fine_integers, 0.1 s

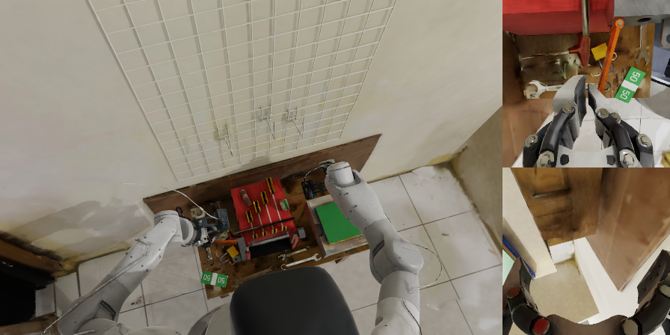R 606 -252 142, 40 -4 -92, 88 28 37, 126. L 368 180 187, 13 -48 -87, -97 -25 0, 0. Camera 54 43 1481, 41 1 -91, 0 -100 -1
60637,-25245,14240,16701,22159,2985,12620,36794,18040,18669,21883,-16853,5841,0

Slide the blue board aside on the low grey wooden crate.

60992,-25835,13850,16307,22597,2487,12620,36325,18202,18686,21910,-16842,5847,0
